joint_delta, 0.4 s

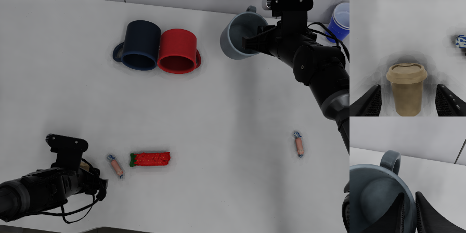R joints 10 122 -95 12 24 -8, 556 -140 171, 67 28 -69, 27 -96 -12, 10. L joints -30 96 -26 44 12 -69, 232 217 20, 27 0 -96, -2 -100 -1, 52. Camera 105 -9 874, 32 4 -95, 13 -99 0

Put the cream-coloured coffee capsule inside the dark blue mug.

R553470570581330393490 L507511503547489452499
